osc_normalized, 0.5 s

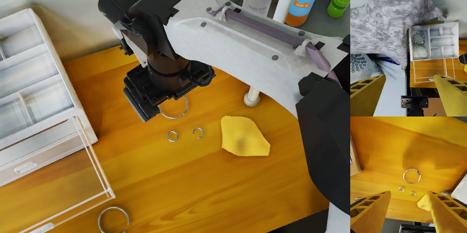R 334 -106 71, 3 -1 -100, 21 -98 2, 68. L 282 268 310, 47 -2 -88, -1 -100 2, 94. Camera 68 1 743, 32 -14 -94, -39 -92 0

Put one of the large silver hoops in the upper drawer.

[0.003, -0.013, -0.146, -0.007, 0.028, 0.005, -0.46, 0.000, 0.000, 0.000, 0.000, 0.000, 0.000, -1.00]
